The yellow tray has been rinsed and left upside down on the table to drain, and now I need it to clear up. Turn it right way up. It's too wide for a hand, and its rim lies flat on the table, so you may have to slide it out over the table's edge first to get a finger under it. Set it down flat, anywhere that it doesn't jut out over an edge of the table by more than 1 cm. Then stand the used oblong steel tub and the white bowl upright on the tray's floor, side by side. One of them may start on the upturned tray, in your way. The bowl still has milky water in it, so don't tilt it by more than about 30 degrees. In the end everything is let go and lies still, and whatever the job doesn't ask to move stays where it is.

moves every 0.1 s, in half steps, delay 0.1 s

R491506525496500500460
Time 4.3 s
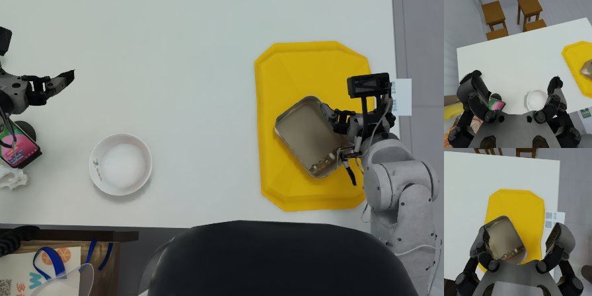C579 R567716318490561579599501512121e582706198 L421676323523558578596500472120e394684211

R480512550494500499460
R473510565494500499460
R473510565492500499460
R473510565492500499460
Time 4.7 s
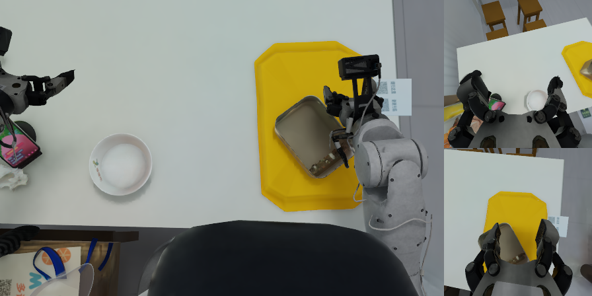C579 R564718328491565576599501512070e580706208 L421676323523558578596500472120e394684211

R473510565492500499460
R473510563492500499460
R473508563494500499467
R473512563492500499483
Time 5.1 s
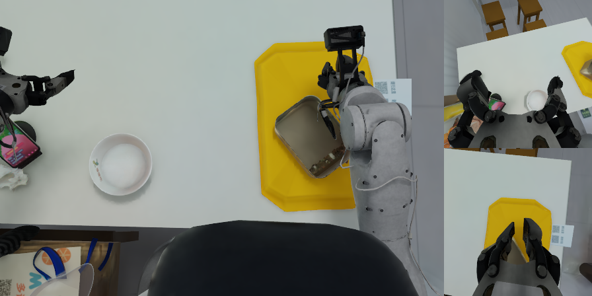C579 R559721341492569572599500511009e576704223 L421676323523558578596500472120e394684211

R473514565492500499500
R473516563492500499500
R473520561492500499500
R475526560492500499500
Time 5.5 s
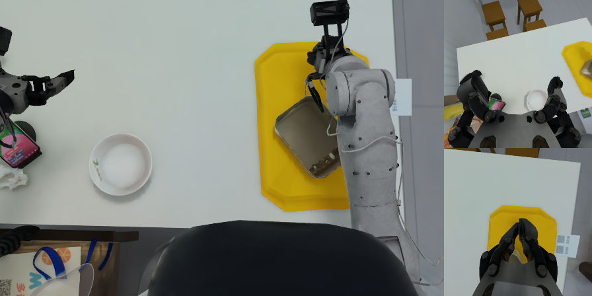C579 R554725353492573568599500511000e572699236 L421676323523558578596500472120e394684211

R478532556492500499500
R481542548490500499500
R481548542490500499500
R485550530492500499500
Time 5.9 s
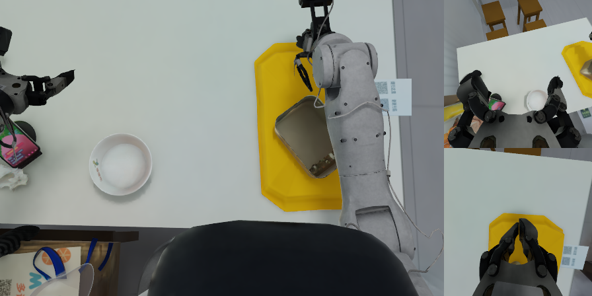C579 R550733364493577563599500511000e567693247 L421676323523558578596500472120e394684211

R488544521494500499500
R492538515494500499500
R495520509
R495516508
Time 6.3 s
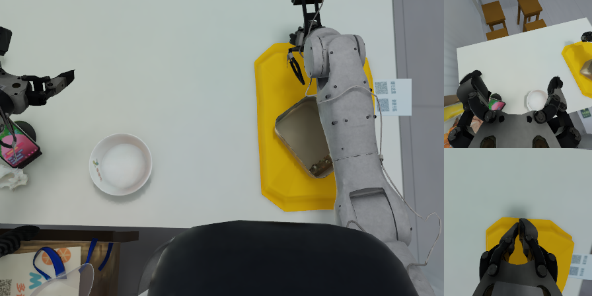C579 R548741368493580560599501510000e564688253 L421676323523558578596500472120e394684211

R495520508498500500500
R494522503
R493514505498498500500
R495512506
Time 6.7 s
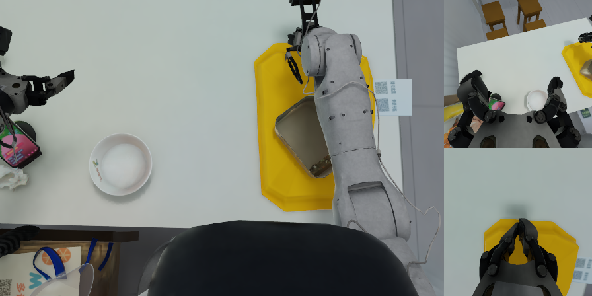C579 R548745369494581559599501510000e563686255 L421676323523558578596500472120e394684211

R497512506498500500500
R495512506
R493512505
R496506504
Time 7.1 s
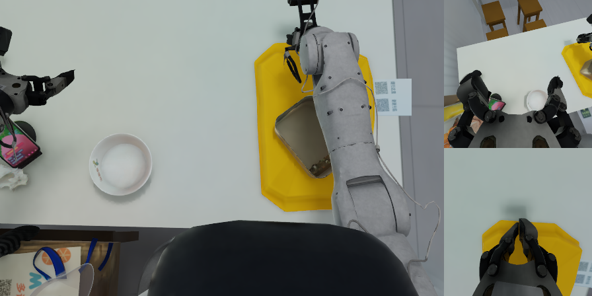C579 R547747370494581558599500510000e562684257 L421676323523558578596500472120e394684211

hold
hold
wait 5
R500518500
R500536500
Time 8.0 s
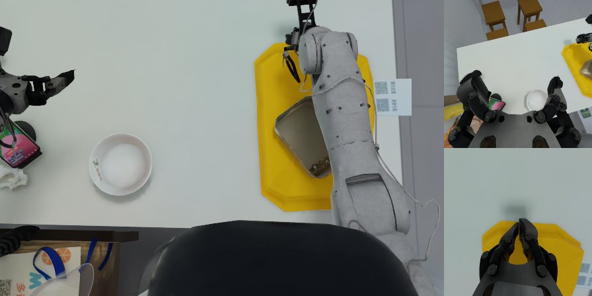C579 R547748371493581558599501511000e562683258 L421676323523558578596500472120e394684211

R500546496
R498544496
R494526483
R489510471
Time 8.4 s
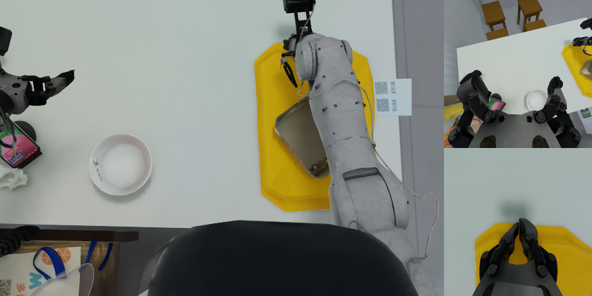C579 R546756370493581558599501511000e561681259 L421676323523558578596500472120e394684211

R490508465
R492510461
R492510459
R491510459
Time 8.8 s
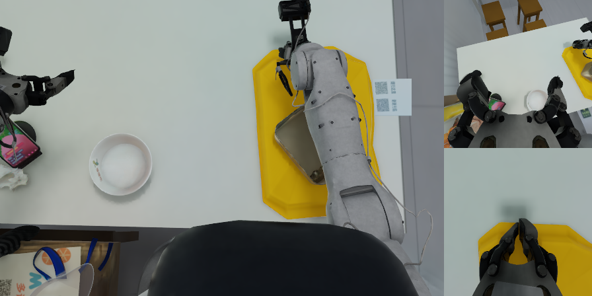C579 R543755365493581559599501511000e561689252 L421676323523558578596500472120e394684211

R491512459
R491512459
R491512459
R491510459
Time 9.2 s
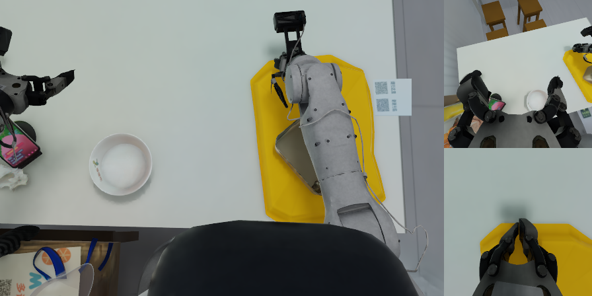C579 R540756358493581559599501511000e561695245 L421676323523558578596500472120e394684211

R492510459
R492510459
R491510457
R491510457
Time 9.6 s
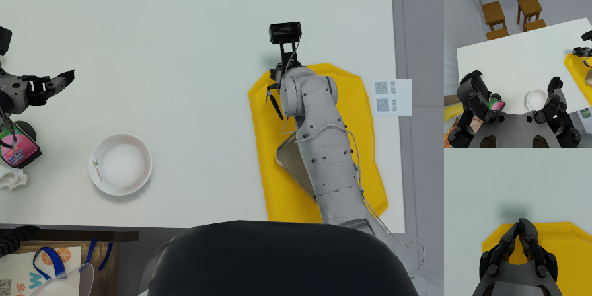C579 R538756351493581559599501511000e561699238 L421676323523558578596500472120e394684211

R491510459
R491510459
R491510459
R491510459
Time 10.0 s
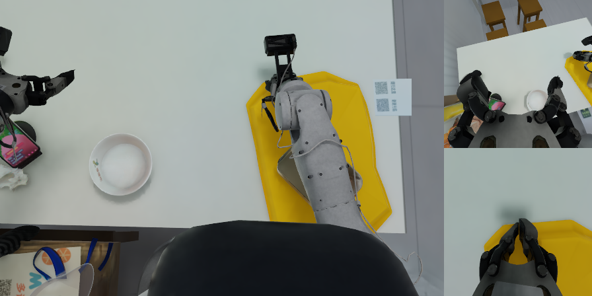C579 R535756344493581559599501511000e561702232 L421676323523558578596500472120e394684211

R491510459
R491510459
R491510459
R491508459
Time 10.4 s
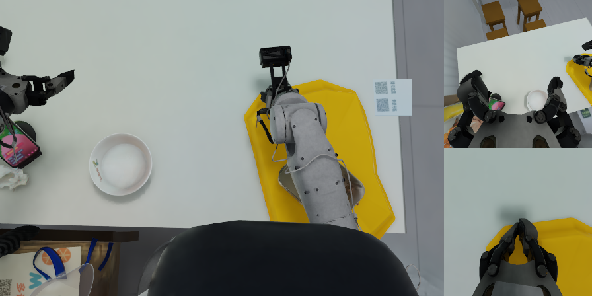C579 R532756337493581559599501511000e561704226 L421676323523558578596500472120e394684211

R489508456
R489510456
R491510459
R491510459
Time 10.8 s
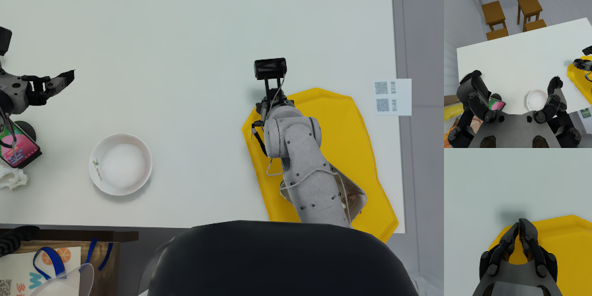C579 R529756330493581559599501511000e561706220 L421676323523558578596500472120e394684211

R491508459
R491508459
R490510461
R490510461
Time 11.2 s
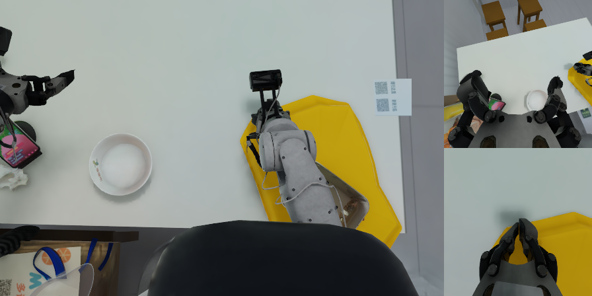C579 R527756324493581559599501511000e560707215 L421676323523558578596500472120e394684211

R497464473
R503418488
R505386511
R506380515
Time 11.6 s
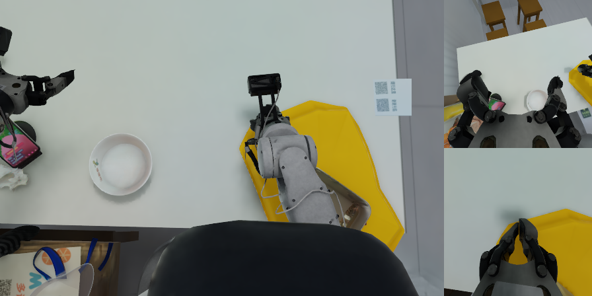C579 R526746319493582557599501511000e561707213 L421676323523558578596500472120e394684211

R503426510
R499472508
hold
hold
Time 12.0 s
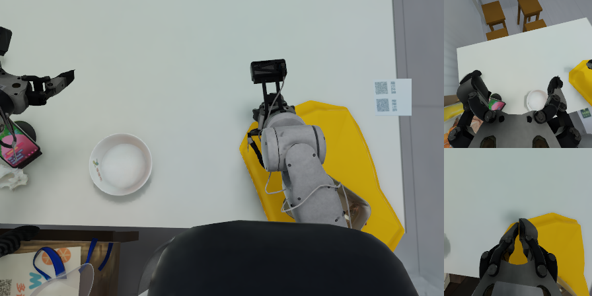C579 R526734321493581558599501511000e561707216 L421676323523558578596500472120e394684211

hold
R515496473508502505540 L523512491498502500460
R528488451519504512540 L548524481496504502460
R537492436523504515540 L563532475494506501460e484486482
R540492434523504515534 L563532473494506501460e476478483
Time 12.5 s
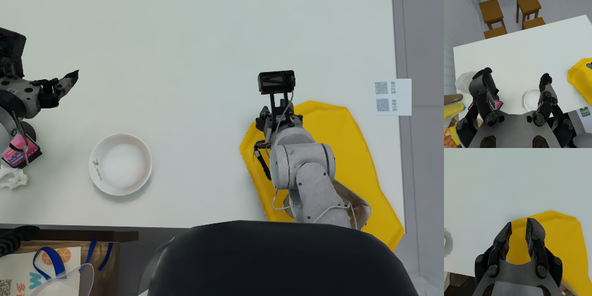C579 R529731316489575566599506510035e564708206 L427679321523559577596500471083e394684210

R540492434521504514521 L559534472494508503469
R538492434521504514510 L561534475494508503484
R538492434521504514500 L561532475494506501495
R538494432520504516500 L563530473494506501500e485484504
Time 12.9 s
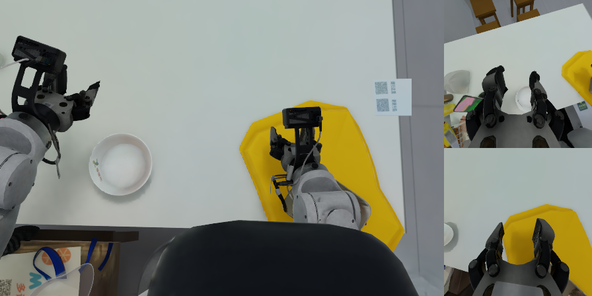C579 R535728304483560578598516509062e572704183 L439685316525563573595500467047e392682208

R540494432516506516500 L563530475494506501500e481480508
R540496430512506515500 L559530474494508503500
R538496432512506517500 L561528475494508501500
R540498432510506517500 L561528475494506501500
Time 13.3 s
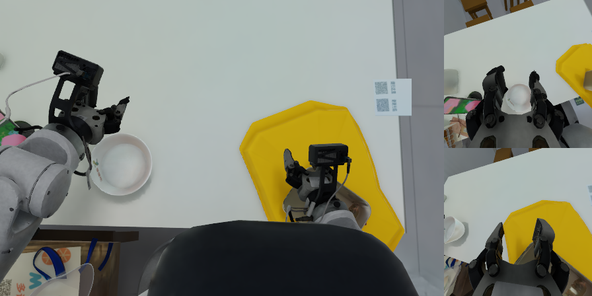C579 R542725292478546586596528509063e577693162 L451692311527567569593500464047e391681210

R540500432506506519500 L563528475494506501500e500498522
R540500434502506520500 L565528473494508501500e499496526
R540502434500506520500 L561528475496508502500
R540500434498508522500 L561528475494508501500
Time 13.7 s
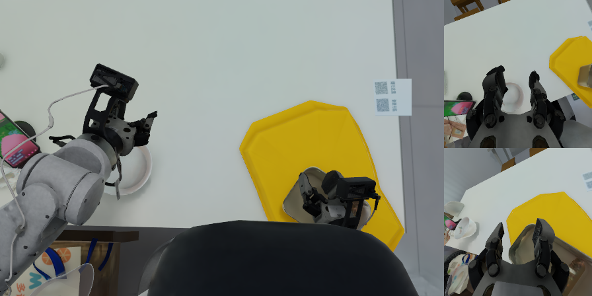C579 R549723279475537590590542507063e579679147 L463698306529570565592499460047e392681214

R540502434493508523500 L563530475494506501500
R539502436493506523500 L563528477496506502500e515508532
R539502436493506523500 L561532473494506501500e513504532
R540504434493508523500 L559530476494506501500
